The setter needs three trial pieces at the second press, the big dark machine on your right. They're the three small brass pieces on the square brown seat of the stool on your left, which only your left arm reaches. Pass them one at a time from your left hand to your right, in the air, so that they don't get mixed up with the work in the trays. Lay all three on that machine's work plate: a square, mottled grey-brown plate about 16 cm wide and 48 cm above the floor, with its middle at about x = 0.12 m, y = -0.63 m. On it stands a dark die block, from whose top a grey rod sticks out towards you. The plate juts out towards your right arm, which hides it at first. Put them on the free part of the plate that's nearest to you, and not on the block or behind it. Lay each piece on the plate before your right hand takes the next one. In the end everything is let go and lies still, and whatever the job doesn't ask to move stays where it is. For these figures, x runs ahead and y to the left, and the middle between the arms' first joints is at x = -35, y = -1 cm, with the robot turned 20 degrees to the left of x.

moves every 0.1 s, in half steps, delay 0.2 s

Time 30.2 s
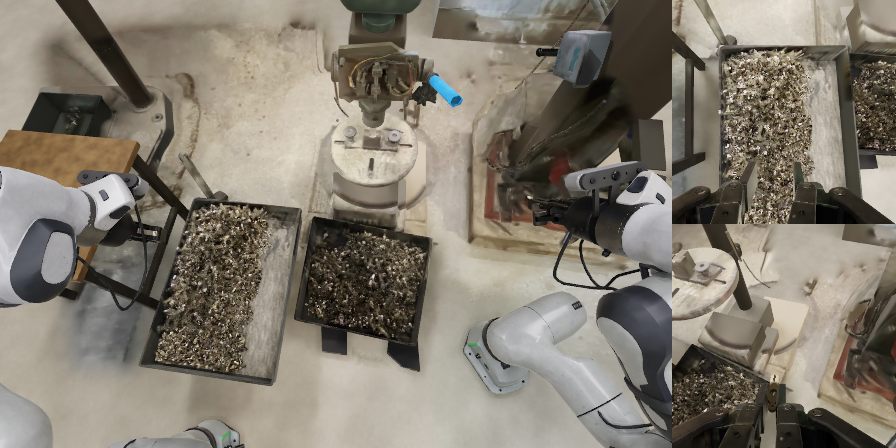C566 R602673339486576563599505515010e644705217 L390683327510597520599491493033e390659203

R689490510505566493490 L319504540477426506500
R684502503503560494490 L321506539477432504500
R677510498503554494490 L326510535477436502500
R659528493503538496490 L336514531479442503500
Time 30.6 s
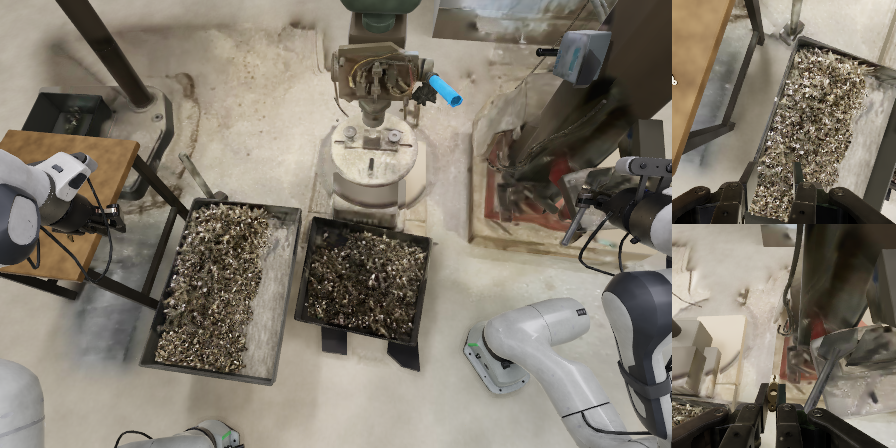C566 R630672342510575565598501483010e634705214 L364684332503599512596494529033e387659217

R645544494502524498490 L345518528481448503500
R618564500504512499490 L362524523484454501500
R595576502507504497490 L375528519486460502500
R566584505509502495490 L398536513489470502500
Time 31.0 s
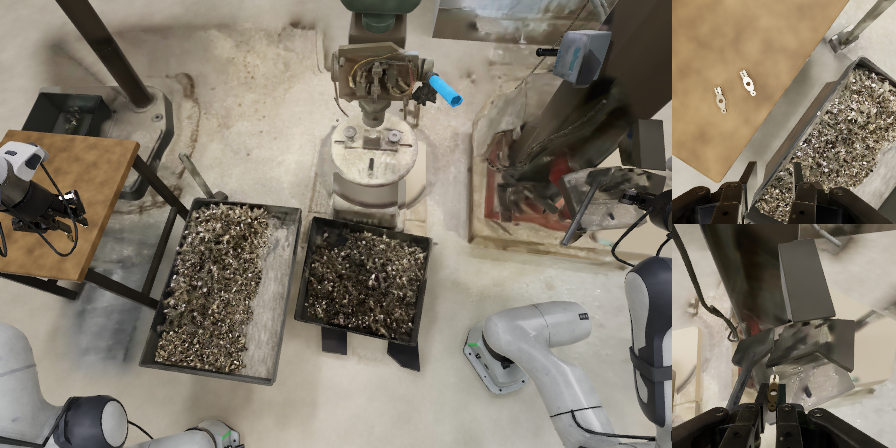C566 R653676341521577561594501467010e630707212 L341687336501600504585497552033e382662232

R544584505509500493490e483572469 L417544510494480501500
R525578508509500493490e471566471 L444548505496486501500
R517570509507502493490 L461552503498492500500
R511558508508504491490 L478550500
